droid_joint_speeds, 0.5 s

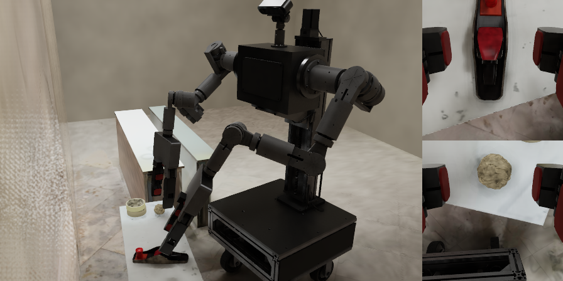R joints 148 -98 29 67 39 -100 -116, 555 -178 559, 14 -1 -99, -9 -100 -1, 106. L joints -120 -93 139 -85 -13 77 -16, 686 118 575, 40 -29 -87, -62 -79 -2, 106. Torso joints 395. Base. Camera 1198 1130 1357, -53 -77 -34, -82 57 0

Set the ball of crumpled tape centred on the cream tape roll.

[0.00, 0.01, -0.02, -0.11, -0.01, 0.11, -0.07, 0.00, 0.00, 0.00, 0.00, 0.00, 0.00, 0.00, 0.00, 0.00, 0.000, 0.000, 0.000, 0.000]
